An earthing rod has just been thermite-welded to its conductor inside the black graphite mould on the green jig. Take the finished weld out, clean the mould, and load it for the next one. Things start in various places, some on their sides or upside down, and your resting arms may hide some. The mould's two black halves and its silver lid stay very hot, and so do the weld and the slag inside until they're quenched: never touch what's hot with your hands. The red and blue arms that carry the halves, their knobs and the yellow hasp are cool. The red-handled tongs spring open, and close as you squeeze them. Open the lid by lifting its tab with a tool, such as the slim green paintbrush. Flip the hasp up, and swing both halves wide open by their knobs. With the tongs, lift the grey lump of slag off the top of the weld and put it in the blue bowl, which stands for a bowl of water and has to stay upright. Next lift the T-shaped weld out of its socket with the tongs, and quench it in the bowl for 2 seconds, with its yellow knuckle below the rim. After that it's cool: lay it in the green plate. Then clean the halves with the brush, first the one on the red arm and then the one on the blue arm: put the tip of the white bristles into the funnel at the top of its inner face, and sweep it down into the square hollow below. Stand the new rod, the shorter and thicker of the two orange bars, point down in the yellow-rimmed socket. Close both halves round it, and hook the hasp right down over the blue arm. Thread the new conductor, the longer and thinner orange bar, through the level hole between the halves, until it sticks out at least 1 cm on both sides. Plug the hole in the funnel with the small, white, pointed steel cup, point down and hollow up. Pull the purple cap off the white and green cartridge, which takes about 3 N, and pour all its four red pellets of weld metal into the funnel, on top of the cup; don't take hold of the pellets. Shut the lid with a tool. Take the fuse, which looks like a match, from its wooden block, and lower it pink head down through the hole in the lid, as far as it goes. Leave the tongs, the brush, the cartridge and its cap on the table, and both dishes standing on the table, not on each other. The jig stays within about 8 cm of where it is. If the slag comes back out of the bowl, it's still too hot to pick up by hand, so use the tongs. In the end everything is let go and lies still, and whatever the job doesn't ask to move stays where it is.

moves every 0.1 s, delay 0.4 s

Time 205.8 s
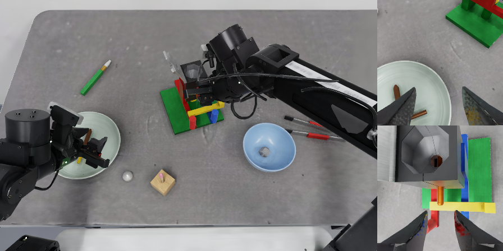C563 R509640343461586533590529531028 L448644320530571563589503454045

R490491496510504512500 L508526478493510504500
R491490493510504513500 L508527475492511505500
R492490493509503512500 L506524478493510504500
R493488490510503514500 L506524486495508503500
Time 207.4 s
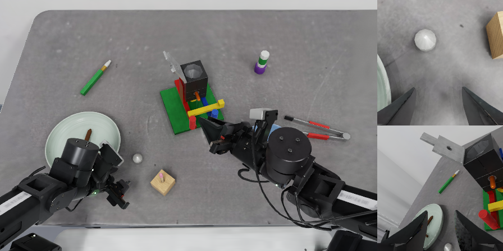C563 R508626321429518568559568544028 L457673305535586537571502430045

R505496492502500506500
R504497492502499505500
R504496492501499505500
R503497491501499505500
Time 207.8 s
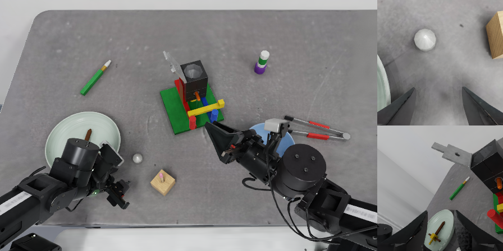C563 R511623317428508568551573546028 L457673305535586537571501430045

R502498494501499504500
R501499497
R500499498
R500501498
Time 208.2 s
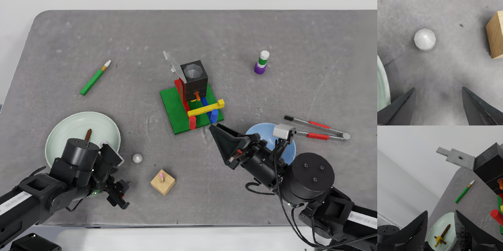C563 R513622315427502569547574548028 L457673305535586537571501430045

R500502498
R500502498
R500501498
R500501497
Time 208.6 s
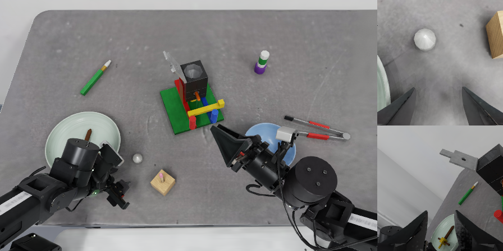C563 R513621314427499568545575549028 L457673305535586537571501430045

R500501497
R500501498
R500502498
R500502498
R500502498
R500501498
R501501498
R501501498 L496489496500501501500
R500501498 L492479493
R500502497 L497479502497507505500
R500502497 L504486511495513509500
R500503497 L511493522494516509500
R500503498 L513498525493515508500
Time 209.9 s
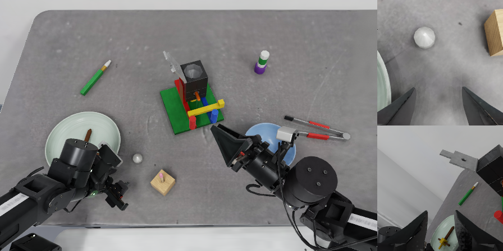C563 R513621314427499569545575549028 L456671304534586537571502430045

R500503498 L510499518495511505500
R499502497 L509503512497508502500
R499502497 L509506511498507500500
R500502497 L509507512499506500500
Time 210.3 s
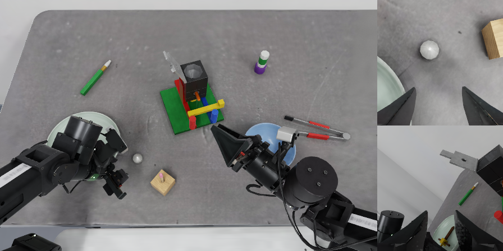C563 R513621314427499569545575549028 L458666310529592526561503421045

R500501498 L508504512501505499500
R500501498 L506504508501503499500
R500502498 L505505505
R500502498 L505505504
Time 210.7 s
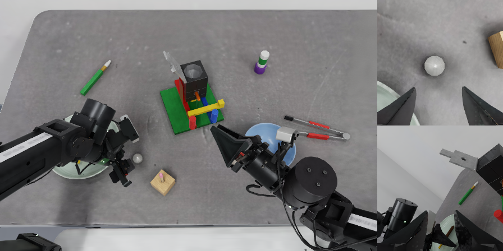C563 R513622314427499568545575549028 L461669315528594518553501415045

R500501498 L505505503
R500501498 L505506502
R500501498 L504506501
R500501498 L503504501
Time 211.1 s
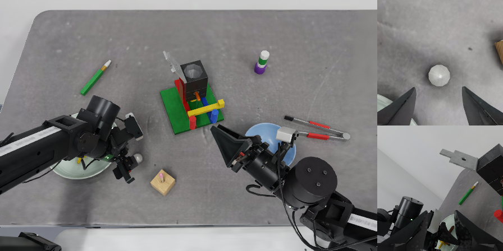C563 R513622314427499568545575549028 L462671318528594518551501414045

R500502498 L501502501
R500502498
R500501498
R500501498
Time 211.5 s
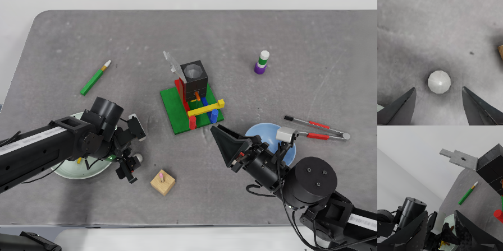C563 R513622314427499568545575549028 L464673318528594518550501414045

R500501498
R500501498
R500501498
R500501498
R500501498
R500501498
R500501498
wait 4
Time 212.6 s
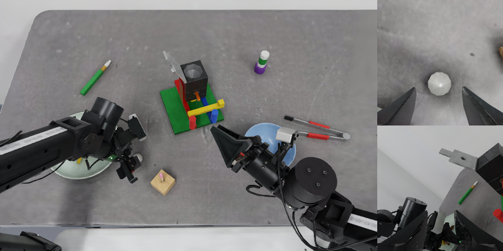C563 R513622314427499568545575548028 L464673318529594518550501414046

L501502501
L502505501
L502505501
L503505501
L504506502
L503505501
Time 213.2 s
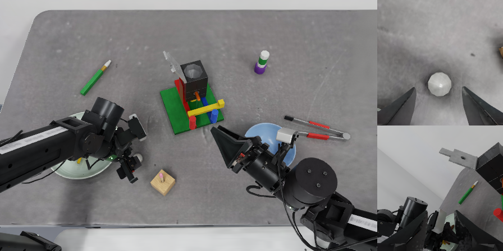C563 R513622314427499568544575548028 L464674318529594518550501414046

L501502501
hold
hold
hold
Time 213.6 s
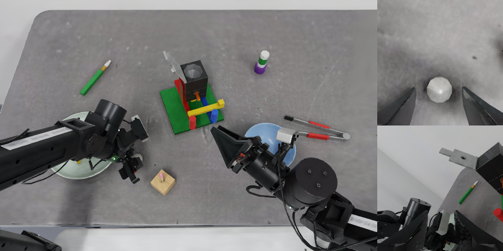C563 R513622314427499568544575548028 L465676319529594517550501413046

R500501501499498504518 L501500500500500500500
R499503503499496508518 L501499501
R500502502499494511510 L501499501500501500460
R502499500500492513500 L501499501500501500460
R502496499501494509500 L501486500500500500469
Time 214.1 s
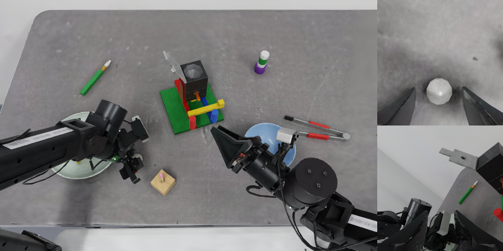C563 R513622314427499568544576548032 L465677319529594517550501413046

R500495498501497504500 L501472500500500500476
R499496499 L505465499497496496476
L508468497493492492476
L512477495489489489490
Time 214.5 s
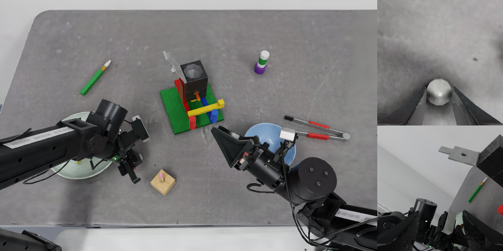C563 R514624315423492563532581549045 L465676319529594517550500413025

L514483496488487487490
L515486497487487487490
L515486498487486486490
L515484499487486486490
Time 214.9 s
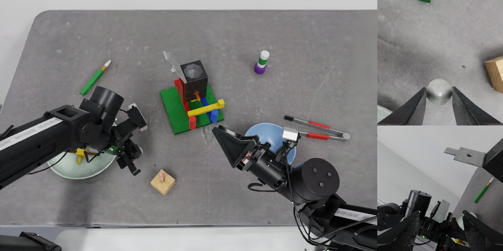C563 R514623314422489562529581551045 L467666320533593517553496415025

L515483499487487487490
L514482499486488487490
L513482499485488487490
L513482499484488488490
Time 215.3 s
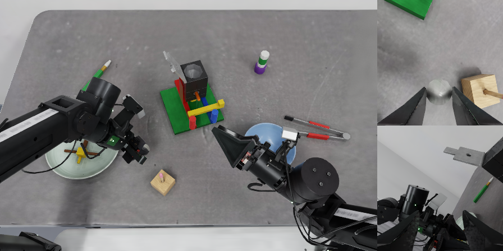C563 R514623315422489562529581550045 L473660319547588509565472429025

L513482500484488488490
L513482500485488488490
L513483501485488487490
L514484502486487487490
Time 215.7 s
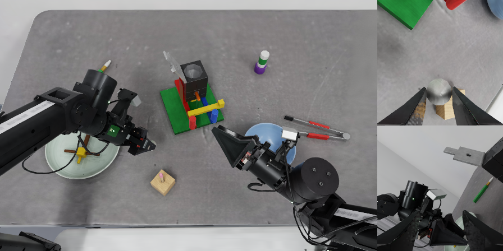C563 R514623315422490562529581550045 L477654319560580503569451447025

L514484504487487487490
L514486504487487488490
L514487504486486488490
L514487504486487488490
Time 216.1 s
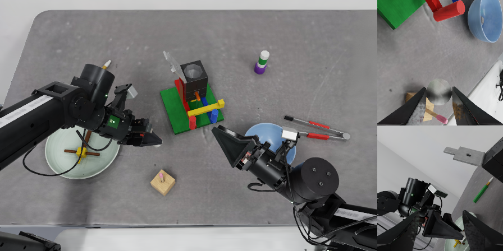C563 R514623315422490562529581550045 L482649319571571499567432469025

L514487504486487487490
L513486502486489487490
L513485500485490487490
L512484498484492488490
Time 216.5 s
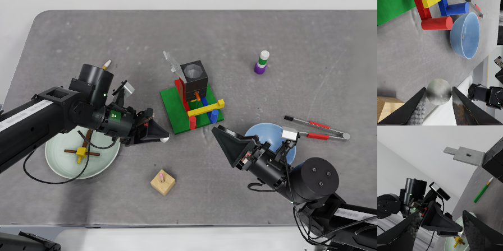C563 R514623315422490562529581550045 L487645320580559501559420494025

L511484497483494488490
L511485497483494488490
L511485498483494488490
L512484501483494488490
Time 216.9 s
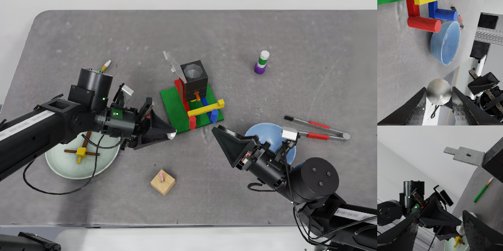C563 R514623315422490562529581550045 L491641320588547503546413518025

L512483503483493488490
L512484504483493489490
L512485506483492489490
L512485507483492489490
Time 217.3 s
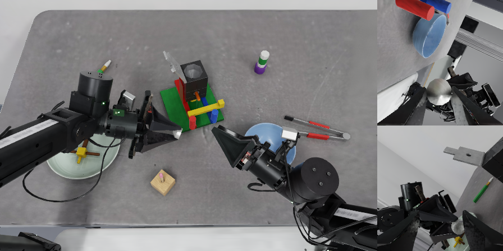C563 R514623315422490562529581550045 L494638318593536501533414539025

L512485508482493489490
L510484506484494489490
L508484504486495490490
L506485502489496492490
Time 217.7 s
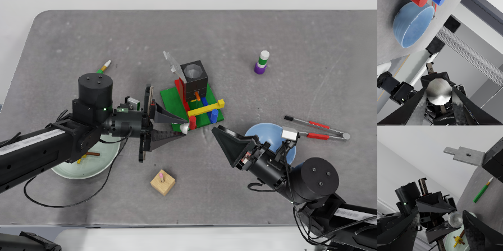C563 R514623315422490562529581550045 L499633319598522504515424563025

L504488501491497493490
L503490500492498493490
L503490500492499494490
L503489500493499494490
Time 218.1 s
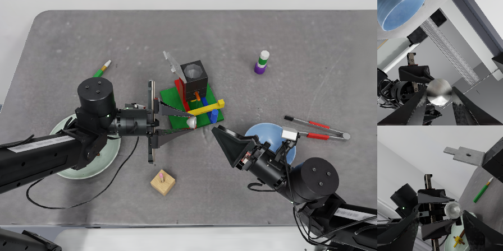C563 R514623315422490562529581550045 L503628321599510507502437578025

L503492500494499495490
L502495501497498497490
L501497502
L500498502
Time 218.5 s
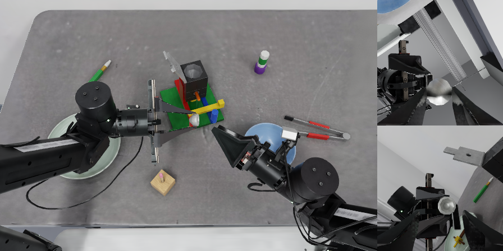C563 R514623315422490562529581550045 L504625320600504507496447585025

L500498502
L500497502
L500497502
L500497502
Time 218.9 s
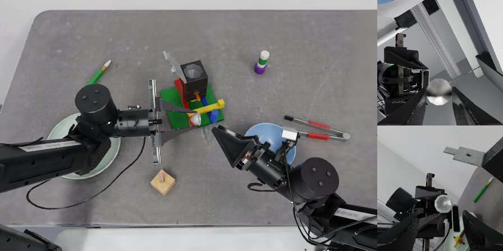C563 R514623315422490562529581550045 L505624320600501507494451587025

L500498502
L500498502
L500498501
L500498501
L500498501
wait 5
R494500505
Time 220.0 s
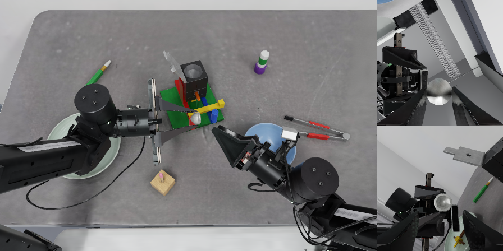C563 R514623315422490562529581550045 L504624320600501508493451587025

R488500510
R487498510
R489497509
R491497508
R495497505
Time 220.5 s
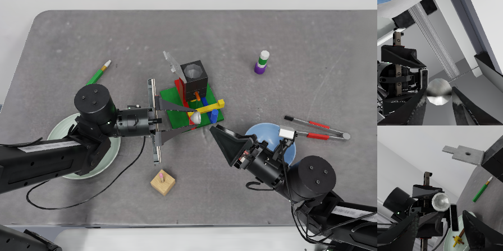C563 R512624316422491562530582550045 L504623320600500508493450587025

R497497503500501501500
R496498504
R495499505
R494500505
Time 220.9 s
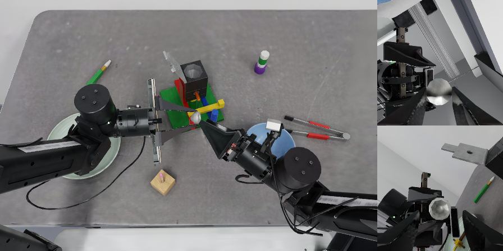C563 R507624319422491561529582550045 L504624320600501508493450587025

R494499505
R497499504
R500498502
hold
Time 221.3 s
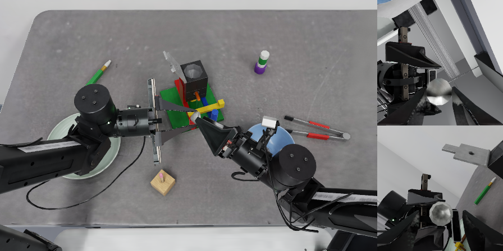C563 R505624320422491562529582549045 L504624320600501508493450587025

hold
hold
hold
R501499501500501500460
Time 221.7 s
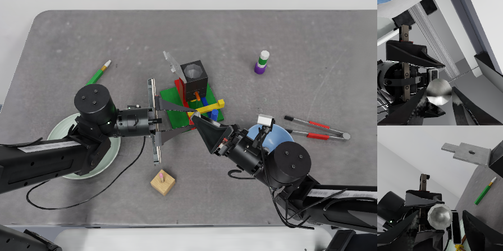C563 R504624321422491562529582549045 L504624320600500508493450587025

R500499501500501500460
R500500500500501500469
R500501500500500499476
R500501500500500499476
R500501500499500500476
hold
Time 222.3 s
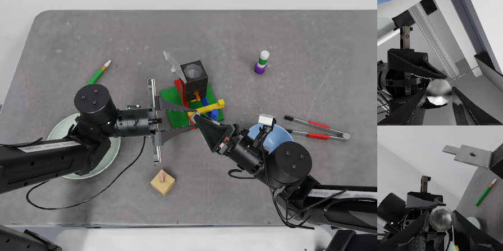C563 R504623321422490562529582550025 L504623320600500508493450587025

hold
hold
hold
L500500500500500500525
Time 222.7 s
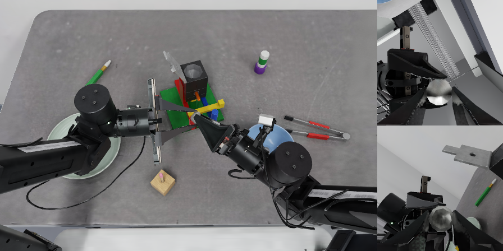C563 R504623321422490562529582549025 L505623320600500508493450587025

L500500500500500500525
L500500500500500500520
hold
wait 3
L487501499
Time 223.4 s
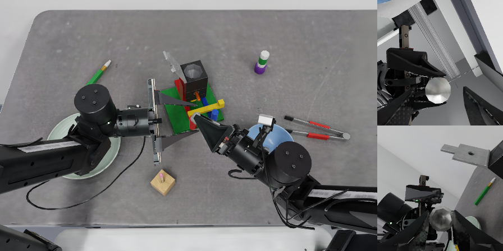C563 R504624321422491562530582549025 L505623320600500508493450586048

L474501498
R509501494501500498490 L468498499506499501500
R518502487501500496490 L470495499512499502500
R514504492500499488490 L479495500517498503500
R506505501499498481490 L487497501518497504500
R501506507499497476490 L491497502519496505500
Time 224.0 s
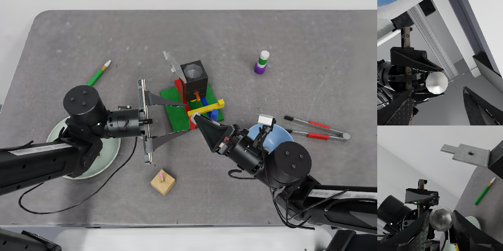C563 R505623321423491563530582549025 L498623320599500510491449586048

R500507509499496475490 L491497503520495505500
R497507516501496476490 L491497504520494505500
R495506522502496476490 L491497504520494506500
R494504526502495477490 L490497503520495507500
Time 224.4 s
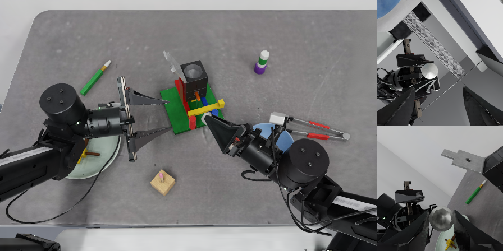C563 R510621320422500563540577550025 L491621321599501514491432572048

R495502528502494478490 L490497503520495507500
R497502528502492478490 L490497503520495507500
R499503528501491478490 L490497503521495507500
R500503527500491478490 L490498502520496508500
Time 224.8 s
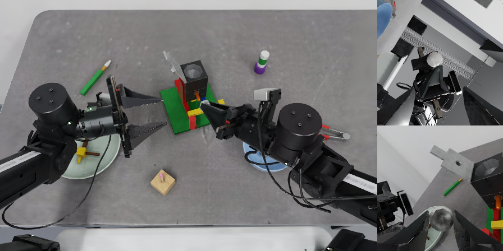C563 R508621328424521561559561553025 L487619321598504521492415552048

R499504525499492478490 L490498502520496508500
R497505524499493478490 L490498501520496509500
R496506523499494478490 L490497501520495509500
R496508522498496477490 L490498501520496510500
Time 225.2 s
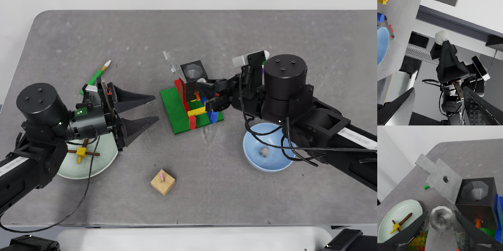C563 R507619341427540556569542559025 L484617322596506528497404528048

R497509518498497479490 L490499501518496509500
R498509509498497485490 L493500500512497506500
R499509507498497485490 L493499500513497507500
R498508508498496484490 L492499500514497508500
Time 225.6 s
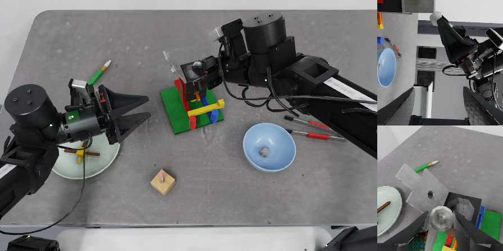C563 R505619352436558551573523565025 L480616322593508535507400503048

R499508505498497486490 L494500500512498507500
R501511500498498491490 L495500500509499505500
R501511499499499495490 L496500500507499504500
R500511500 L496499500507499504500
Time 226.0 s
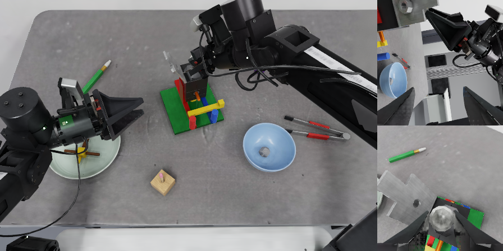C563 R503620357448570549574509567025 L477615322591510540517403485048

R499512500 L496500500507498505500
R498511501499499498490 L496500500507498505500
R498508501 L496500500506499504500
R499506500 L497500500503500502500
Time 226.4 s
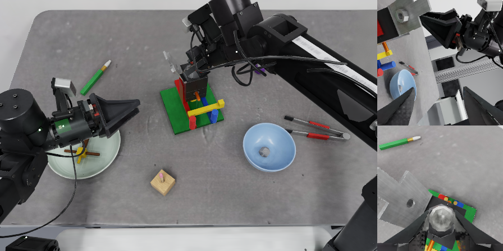C563 R503622358454575547573502568025 L475615322590511543523406474048

R499503500 L499499500
R499503500
R499503500
R499502500
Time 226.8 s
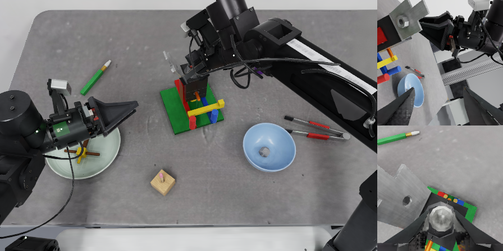C563 R503625359455576546573501569025 L474615322588512545528410468048

R499502500
R499503500
R499503500
R499503500
R499503500
R499502500
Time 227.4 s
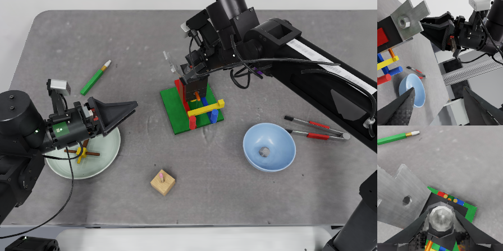C563 R503625359455576546573501569025 L474615322588512545529410468048

R499502500
hold
hold
hold
hold
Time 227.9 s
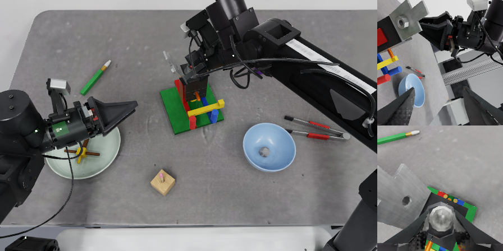C563 R503626359455577546573501569025 L474615322589512545529410468048

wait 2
R500503500 L496500499507498504500
R500506501499499499490 L492499498514497508500
R500509501 L490501499517497511500
R500511501 L490504499516497513500
R501507501 L494505499510498509500
R501503501 L494503499509498508500
L493502499511497508500
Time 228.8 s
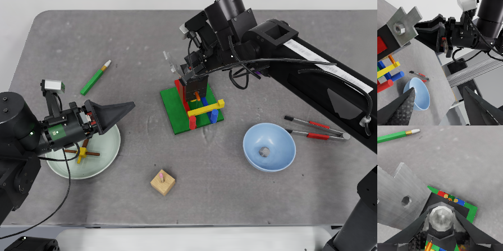C563 R503627359456577546572500569025 L472613321587512548534416458048

L493502499511497508500
L493503499511498509500
L492505498511498510500
L493505498510498509500
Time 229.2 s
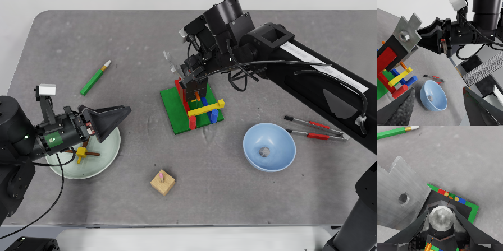C563 R503629359456578545572500570025 L470614320585514551545428446048

L496504500505498505500
L498504501
L499504501
L499504500
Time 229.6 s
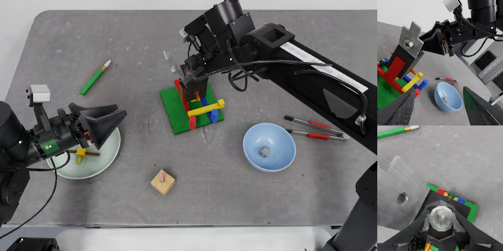C563 R503629359456578545572500569025 L467613320582515555553443437048

L499503500
L499503500
L500503500
L500503501
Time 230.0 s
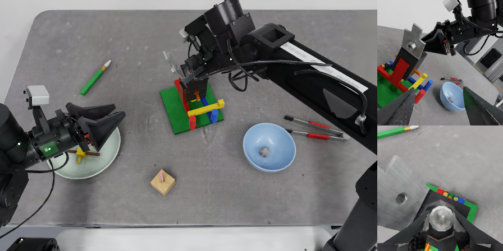C563 R503630359456578545572500569025 L467613320581516557555447436048

L500503500
L500503500
L500503500
L500503500
L500503500
L500502500
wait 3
R500500500500500500514 L496501499506500506500
R500500500500500500514 L492502497512499511500
R503487497500500500512 L490502496516498514500
R506475493 L490502495517498515500
R519478500501500503509 L490504495515499516500
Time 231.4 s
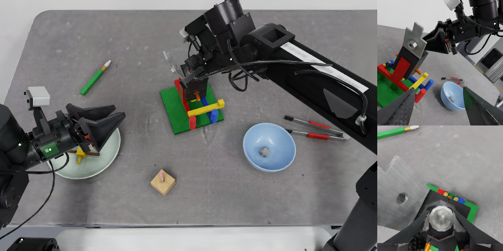C563 R503629359456578545572500569025 L466614319580517557556448436048

R530489507501500506509 L490504495515499516500
R523500508500500504505 L494502497510499510500
R519507508502499505500 L495501498509500509500
R521513507504497507500 L494503498508500510500
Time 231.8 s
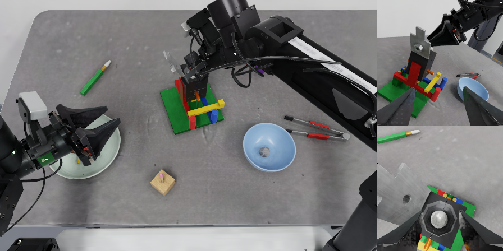C563 R504623358455576546572501570040 L463614318576519562564470430048

R531516513505498508500 L493503496509499511500
R530514514507498508500 L496501498506499507500
R527513513508498508500 L498500500503500503500
R527513512509499508500
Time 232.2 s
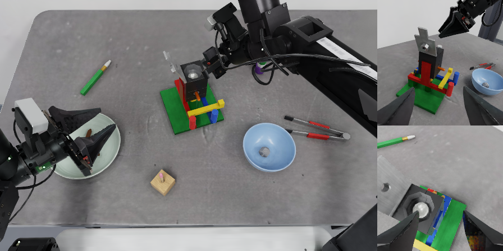C563 R514624361449572547572505569046 L461615316573521565568490427048

R526515515509499508500
R524516518509499507500
R523517519509500507500
R513511511506499505500
